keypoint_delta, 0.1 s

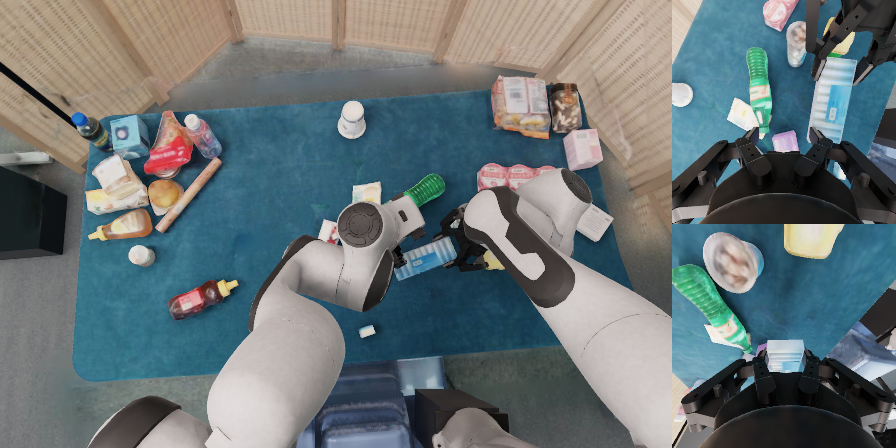R 243 944 174, -44 88 -16, 33 -1 -94, 50. L 119 943 203, 25 96 15, 46 2 -89, 80. Camera 1100, 0 97 24, 100 0 0

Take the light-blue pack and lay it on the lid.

R547502484508497464480498539 L513537548516497505500499507
